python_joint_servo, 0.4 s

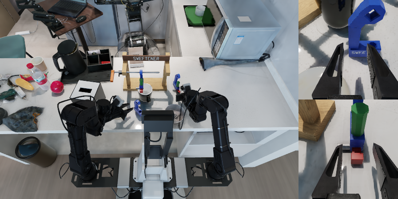R joints 19 133 -35 -80 -5 0, 464 -178 40, 91 24 -34, 26 -97 0, 37. L joints -22 112 -11 -79 -26 11, 315 129 91, 61 -71 -37, -76 -65 0, 28. Camera -172 32 904, 55 -2 -84, -1 -100 1
right.servo_j([0.331, 2.320, -0.615, -1.388, -0.091, 0.008])
right.gripper.move(0.037)
left.servo_j([-0.387, 1.948, -0.195, -1.376, -0.450, 0.197])
left.gripper.move(0.028)

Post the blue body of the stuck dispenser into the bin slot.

right.gripper.move(0.038)
left.servo_j([-0.410, 1.994, -0.220, -1.399, -0.434, 0.187])
left.gripper.move(0.029)
